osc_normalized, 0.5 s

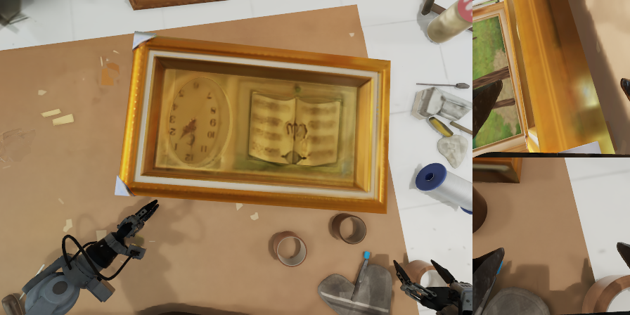R 272 -463 75, 57 7 -82, 14 -99 1, 101. L 332 252 69, 75 -56 -35, -26 24 -94, 101. Camera 436 52 701, 8 0 -100, 13 -99 1

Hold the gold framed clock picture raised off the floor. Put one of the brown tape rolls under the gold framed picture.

[-0.318, -0.183, 0.008, 0.006, 0.006, 0.000, -0.11, 0.171, -0.141, -0.068, -0.003, -0.004, 0.000, -1.00]
